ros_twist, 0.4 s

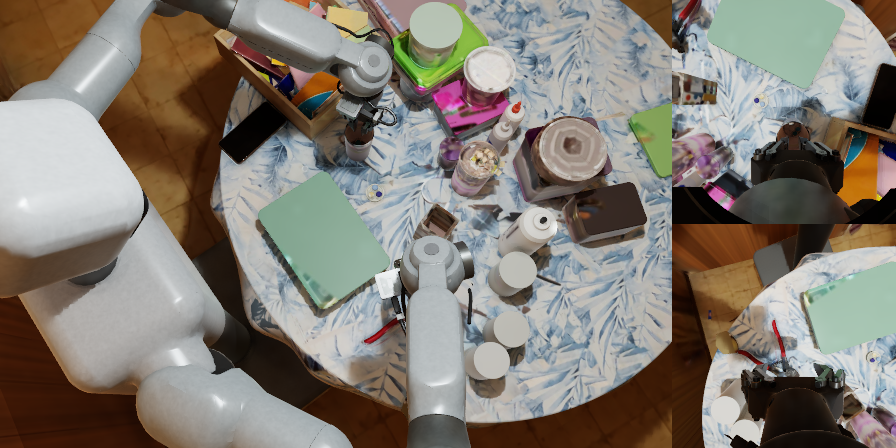R 379 -257 175, 0 0 -100, 34 94 0, 89. L 532 107 115, -1 0 -100, -42 91 0, 20. Camera 150 -333 1393, 16 22 -96, 81 -59 0

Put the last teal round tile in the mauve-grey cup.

right_twist: {linear: {x: 0.000, y: 0.000, z: 0.000}, angular: {x: 0.00, y: 0.00, z: 0.00}}
right_gripper: {position: 0.089}
left_twist: {linear: {x: 0.001, y: -0.004, z: 0.029}, angular: {x: 0.00, y: 0.00, z: 0.00}}
left_gripper: {position: 0.019}
